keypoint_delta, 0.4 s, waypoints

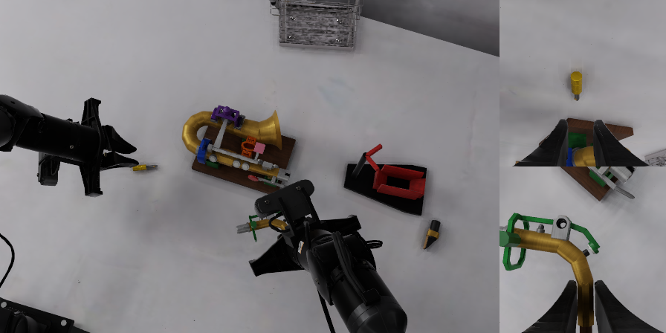R 66 794 175, -15 93 34, 91 0 41, 11. L -211 841 328, 61 79 8, -11 -2 99, 18. Camera 899, 0 94 34, 100 0 0

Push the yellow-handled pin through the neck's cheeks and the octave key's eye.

R500500500511500505491500496 L498505498501500493501499502
